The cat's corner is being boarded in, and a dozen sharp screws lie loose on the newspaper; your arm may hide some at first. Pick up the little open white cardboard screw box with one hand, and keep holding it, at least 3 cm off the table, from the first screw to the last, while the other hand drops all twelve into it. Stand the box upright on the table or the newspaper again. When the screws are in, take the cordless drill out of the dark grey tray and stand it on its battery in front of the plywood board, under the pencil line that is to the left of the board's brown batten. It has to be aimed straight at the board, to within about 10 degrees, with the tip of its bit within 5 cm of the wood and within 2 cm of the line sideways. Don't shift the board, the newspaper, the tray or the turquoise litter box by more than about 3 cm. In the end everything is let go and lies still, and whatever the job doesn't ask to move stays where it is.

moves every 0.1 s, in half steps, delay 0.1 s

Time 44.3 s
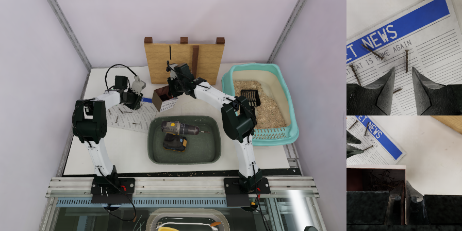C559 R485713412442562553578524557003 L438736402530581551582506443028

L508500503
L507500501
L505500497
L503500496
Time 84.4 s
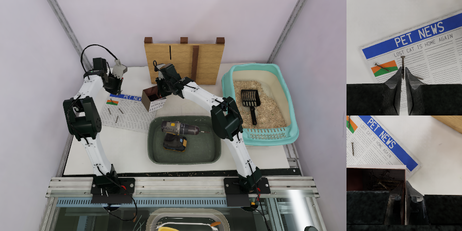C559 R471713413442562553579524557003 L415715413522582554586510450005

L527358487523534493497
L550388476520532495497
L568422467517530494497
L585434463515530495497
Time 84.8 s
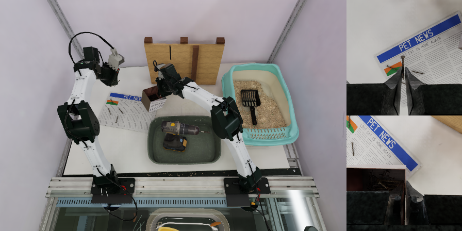C559 R471713413442562553579524557003 L417697413530575559579515440005

L576446470513526494497
L584456472517526494497
L585472470517526494497
L597482466519528493497
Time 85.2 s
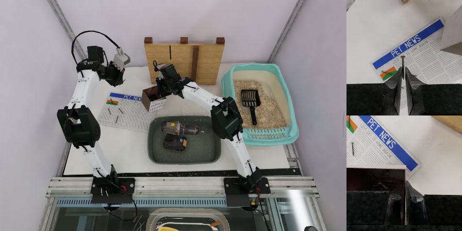C559 R471713413442562553579524557003 L426693409537572559573517433005

L584472481522524494497
L585466488526524494497
L585466488528524493497
L595472481528526493497
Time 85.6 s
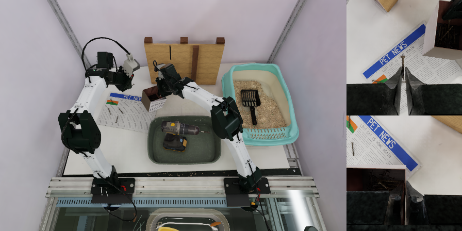C559 R471713413442562553579524557003 L439695404544569558565520427005

L582470487525522492497
L583466488527522491497
L583468488527520491497
L595472481527524491497
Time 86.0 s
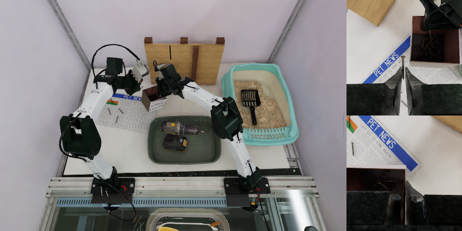C559 R471713413442562553579524557003 L450696401550564558558525422005

L582470485522520491497
L566474490518514491497
R494496501 L553480494512508492497
R494494501 L542484495507504492497
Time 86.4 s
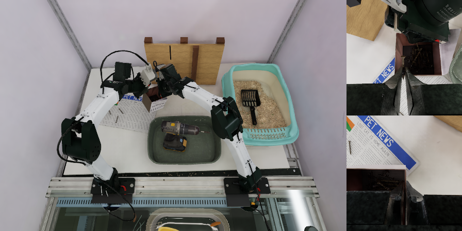C559 R472714413444564553579523556003 L458696399555560559552530420005

R491494500 L539486494505504493497
R491494500 L529490495505504493525
R496496500 L515490499504500494525
L486486503501484493521
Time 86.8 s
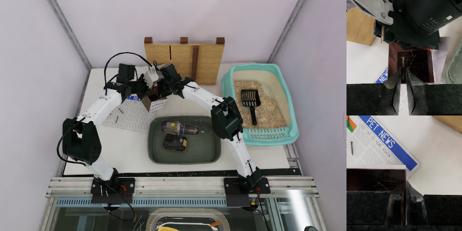C559 R471713413442562553578524557003 L462697398557559558551530419017

L464476504500470491500
L443472506497456490500
L430464507497448488500
L421466512497444488500
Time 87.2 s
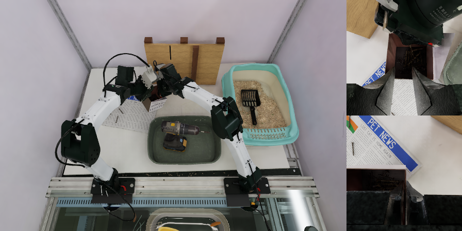C559 R471713413442562553578524557003 L458697396551560562560526425029

L418478509495442489500
R505502502 L420496505493442490500
R504500503 L425506505493442490500
R504498503 L429516505495440489500
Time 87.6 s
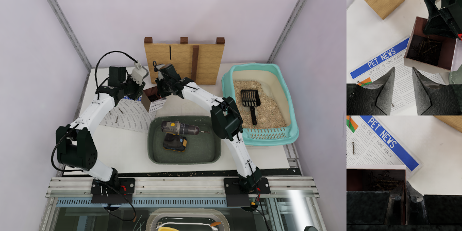C559 R471713413442562553578525557003 L448696396535562570579521442029

R504498503 L433518508497440488500
R504498503 L436522511497440490500
L438522514499440489500
L443524515502440490500
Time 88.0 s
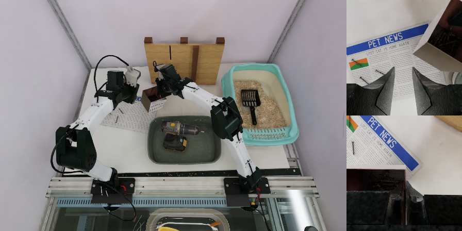C559 R471713412442562553578525557003 L439704395516567573593515466029

L444532514499438489500
L445540515497438490500
L446544517497438490500
L445552515496438491500
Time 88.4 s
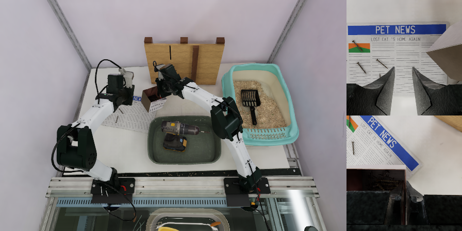C559 R471713412442562553578525557003 L434709395501569572599512488029

L445556511496438491500
L446554513497438493500
L445552511497436493500
L445552511497436493500
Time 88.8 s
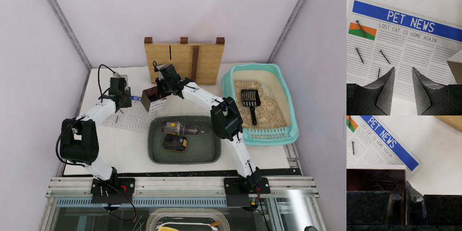C559 R471713412442562553578525557003 L429718395485573566599509513029

L444552509497436493500
L456532510500452496500
L460526513501456497500
L465518515504460498500
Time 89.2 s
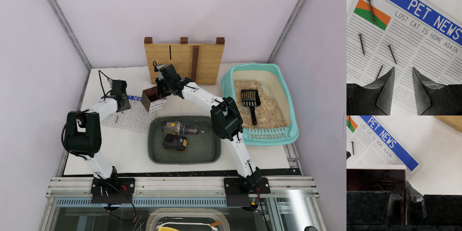C559 R471713413442562553578524557003 L424728395472578556593507537029

L465520515502460499500
L470510517502468499500
L477504518504470500500
L482500518504474500500
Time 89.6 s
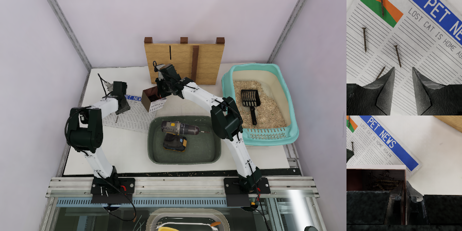C559 R471713413442562553578524557003 L421733395465579550587507549029

L483504515503474501500
L485508514501476502500
L486506511501478502500
L486506511501478502500
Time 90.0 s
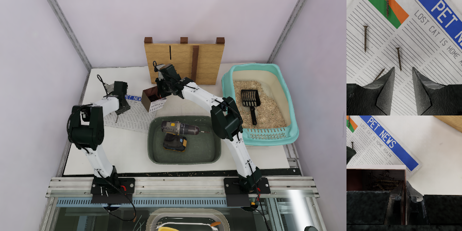C559 R471713413442562553578524557003 L421736396462580546581506558029

L487504511501480502500
L488498512502484504500
L487494511502488504500
L489488510503490505500
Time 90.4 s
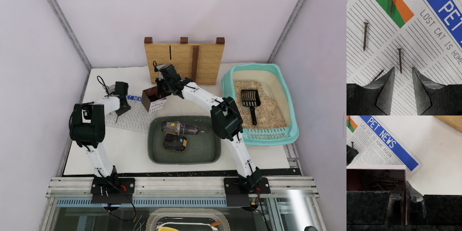C559 R471713413442562553578524557003 L420738396460581543578505562029

L488486512503492505500
L490486512503492505500
L488488512503494505500
L492490511503494505500
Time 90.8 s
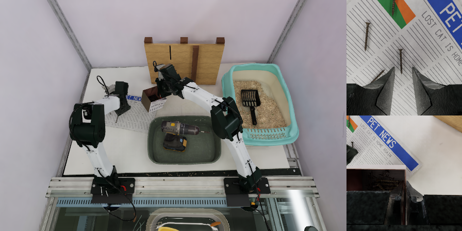C559 R471713413442562553578524557003 L420737397459580543577505564029

L493496503
hold
hold
hold
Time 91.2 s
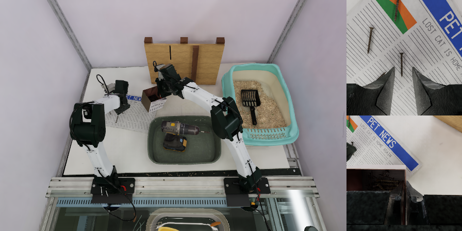C559 R471713413442562553578524557003 L419736397456579542575507565029

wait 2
L498508501499502498500
L492514502499504498500
L494520501
L495522503
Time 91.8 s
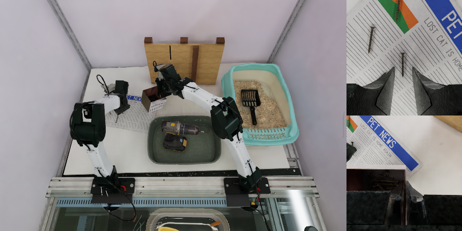C559 R471713413442562553578524557003 L418737397456580541575507566029

L500524500
L504528498501506497500
L502530495499506498472
L503532492497506499472
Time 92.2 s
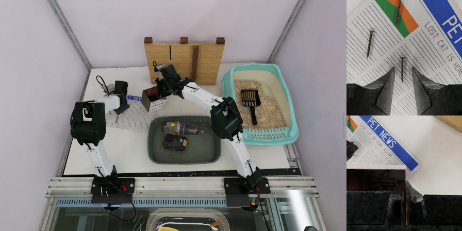C559 R471713413442562553578524557003 L418738399456579543574506567023

L502530486496506500483
L502528481493506499500
L504504480496522502500
L505478482500538504500
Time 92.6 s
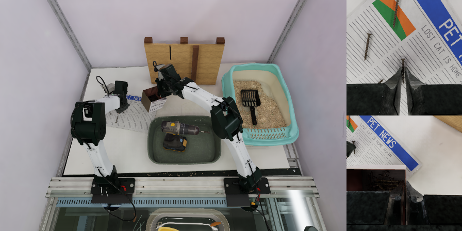C559 R471713413442562553578524557003 L418738400456578544575504566005

L515456481502554508497
L527436487506562508497
L541418502512566507497
L552414506516570506497
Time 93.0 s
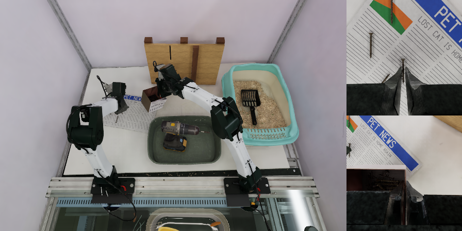C559 R471713413442562553578524557003 L418732397463576553587508549005

L557420503514570506497
L563428501512572507497
L568430498512574507497
L572430496513574509497
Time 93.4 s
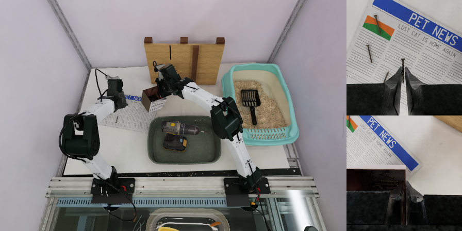C559 R471713413442562553578524557003 L422722397475572565596508527005

L571428495513574509497
L571426495513574509497
L571424495514574506497
L572418498516574506497
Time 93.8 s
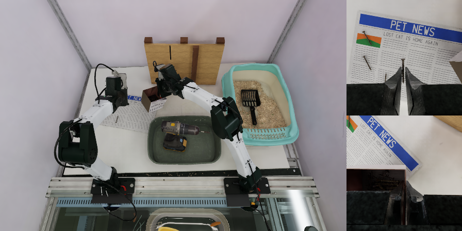C559 R471713413442562553578524557003 L427714397492569572599512500005

L578410500519576506497
L582408500519576506497
L588414497519576506497
L590420494519576506497
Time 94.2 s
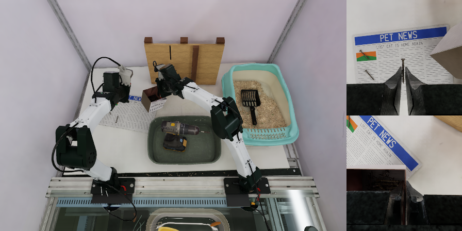C559 R471713413442562553578524557003 L434704398511565575595516473005

L595432489519576506497
L600438487519576506497
L606454489518576505497
L610470489518576505497
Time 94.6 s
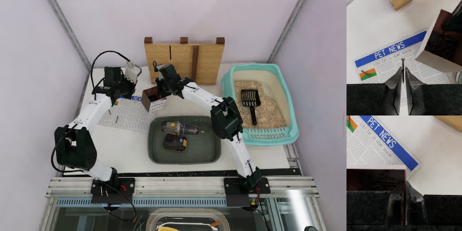C559 R471713413442562553578524557003 L443696398530561573582522448005

L610488489516576506497
L610500489515576504497
L597500489512560501497
L582496491513542498497
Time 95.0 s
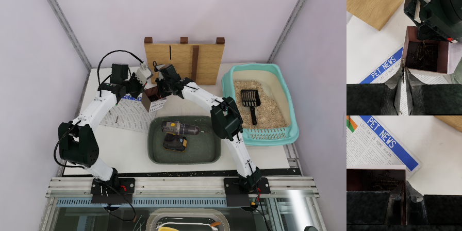C559 R471713413442562553578524557003 L454695399548560564563528428005

L560492491509528496497
L547492493508520494497
R496496502 L534494497508516494525
R496496502 L530496497508516494525
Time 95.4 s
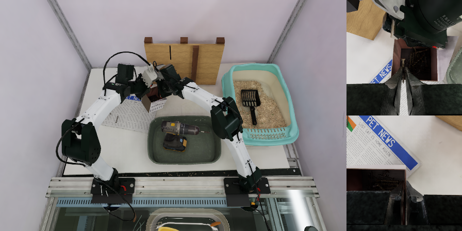C559 R471714412443563553579524557003 L459696398552560561556530423006

R496496502 L500492491504506494521
R496496502 L469490482500498491500
R496496502 L439488474496490491500
R496496502 L441486471496490491500
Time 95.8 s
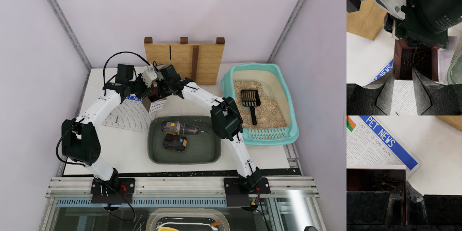C559 R471714412443563553579524557003 L456696398550560562559529424029

R496496502 L439480465496488491500
R496496502 L438486459491488491500
R496496502 L427494455487484491500
R496496502 L441496460488488490500
